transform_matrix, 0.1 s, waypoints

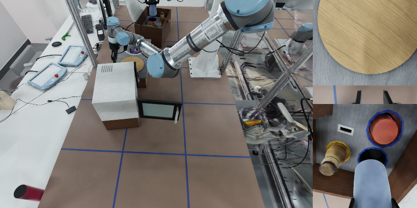R 482 -614 262, 0 -50 -87, 100 6 -4, 61. L 742 128 182, 17 0 -98, 1 100 0, 40. Camera 380 1125 1014, 2 -57 -82, -100 -4 0
right matrix: -0.069 0.998 -0.004 0.482 0.864 0.058 -0.500 -0.614 -0.499 -0.038 -0.866 0.262; gripper: 0.061
left matrix: -0.985 0.009 0.173 0.742 0.009 1.000 0.002 0.128 -0.173 0.004 -0.985 0.182; gripper: 0.040

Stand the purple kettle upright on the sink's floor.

right matrix: -0.019 1.000 0.009 0.487 0.867 0.021 -0.498 -0.620 -0.498 -0.002 -0.867 0.219; gripper: 0.021
left matrix: -0.984 0.020 0.175 0.742 0.020 1.000 -0.002 0.127 -0.175 0.002 -0.985 0.183; gripper: 0.041
